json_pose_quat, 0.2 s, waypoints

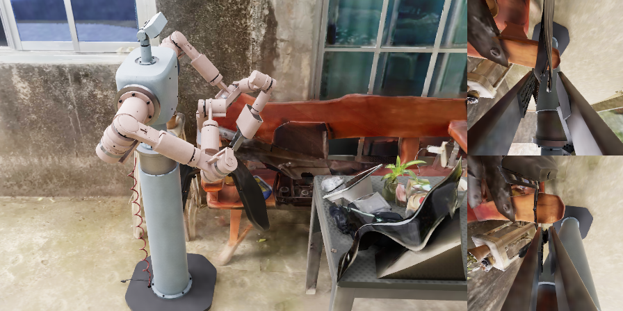R 201 57 121, -3 36 -93, 9 -93 -36, 6. L 313 152 117, -47 -18 -87, 35 -94 1, 30. Camera 504 -1619 1283, -9 82 -56, 99 11 0
{"right": {"position": [0.201, 0.057, 0.121], "rotation": [0.182, -0.982, -0.047, 0.007], "gripper": 0.006}, "left": {"position": [0.313, 0.152, 0.117], "rotation": [0.049, 0.951, 0.170, -0.255], "gripper": 0.030}}

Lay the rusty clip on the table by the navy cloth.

{"right": {"position": [0.202, 0.057, 0.119], "rotation": [0.181, -0.982, -0.045, 0.007], "gripper": 0.002}, "left": {"position": [0.320, 0.173, 0.133], "rotation": [0.051, 0.950, 0.173, -0.254]}}
